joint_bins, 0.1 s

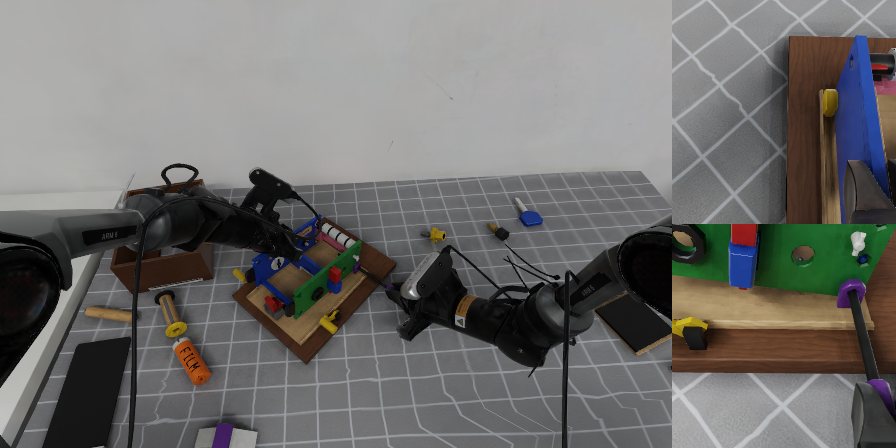R joints 28 121 -36 -22 -53 3, 346 -48 36, 57 65 -50, 75 -66 -1, 11. L joints -14 111 -61 -54 20 72, 424 134 88, 44 -40 -80, -67 -75 1, 9. Camera 11 38 597, 66 2 -75, 0 -100 -3

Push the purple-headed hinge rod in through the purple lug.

128 129 126 128 129 129 0 128 128 128 128 128 128 0
